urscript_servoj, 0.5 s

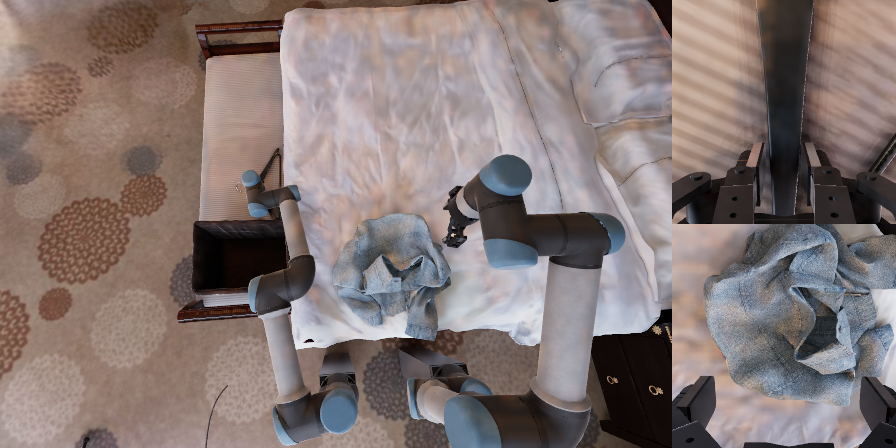R joints -183 -84 57 -63 -89 100, 497 -103 529, -1 1 -100, -98 21 1, 85. L joints -169 -4 18 -98 -92 -15, 837 516 -144, -10 -4 -99, 44 -90 0, 22. Camera 289 208 1286, 29 -2 -96, -7 -100 0
servoj([-3.1881, -1.4698, 1.0034, -1.0948, -1.5604, 1.7372]) # right
rq_move(0) # right
servoj([-2.9423, -0.0654, 0.3082, -1.7122, -1.5984, -0.2545]) # left
rq_move(188) # left

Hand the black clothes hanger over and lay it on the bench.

servoj([-2.9417, -0.0600, 0.2959, -1.7040, -1.5985, -0.2537]) # left
rq_move(123) # left
